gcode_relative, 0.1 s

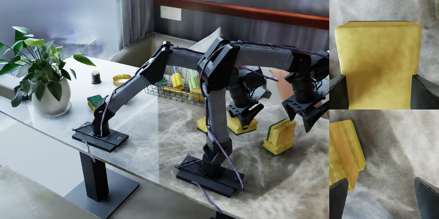R 210 -454 162, 34 -30 -89, -65 -76 0, 72. L 252 -249 67, 36 -28 -89, -61 -79 0, 56. Camera -791 -494 757, 75 42 -52, 48 -87 0

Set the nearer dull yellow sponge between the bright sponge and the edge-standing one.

T1 G91 G1 X0.0 Y0.0 Z0.0 A0.0 B0.0 C0.0 S72.2
T2 G91 G1 X0.2 Y-0.5 Z-4.0 A0.0 B0.0 C0.0 S45.3
